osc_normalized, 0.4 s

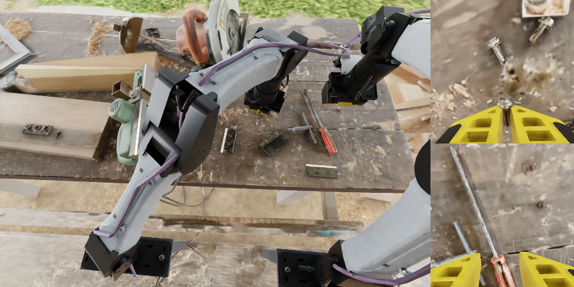R 416 -281 84, 19 -1 -98, -3 -100 1, 31. L 407 -87 38, 13 -4 -99, -35 -94 -1, 6. Camera 52 3 556, 42 7 -91, 8 -100 -4

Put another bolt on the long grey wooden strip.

[0.000, 0.000, 0.000, 0.000, 0.000, 0.000, 0.34, -0.160, 0.558, 0.359, 0.002, 0.026, 0.075, 1.00]
